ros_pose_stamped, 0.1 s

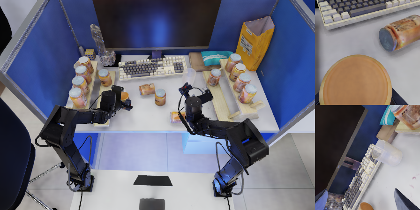R 424 -168 178, 98 -4 -18, -18 -51 -84, 87. L 433 184 68, 81 -23 -54, -25 -97 2, 64. Camera -181 -23 925, 56 2 -83, 4 -100 1
right_pose: {position: {x: 0.4243, y: -0.1679, z: 0.1776}, orientation: {x: -0.661, y: 0.393, z: -0.563, w: 0.305}}
right_gripper: {position: 0.0868}
left_pose: {position: {x: 0.4331, y: 0.1837, z: 0.0682}, orientation: {x: 0.870, y: -0.107, z: 0.476, w: 0.073}}
left_gripper: {position: 0.0643}

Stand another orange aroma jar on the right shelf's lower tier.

right_pose: {position: {x: 0.4077, y: -0.1403, z: 0.1932}, orientation: {x: -0.596, y: 0.439, z: -0.515, w: 0.432}}
right_gripper: {position: 0.0878}
left_pose: {position: {x: 0.4391, y: 0.1609, z: 0.1056}, orientation: {x: 0.880, y: -0.049, z: 0.453, w: 0.138}}
left_gripper: {position: 0.0235}
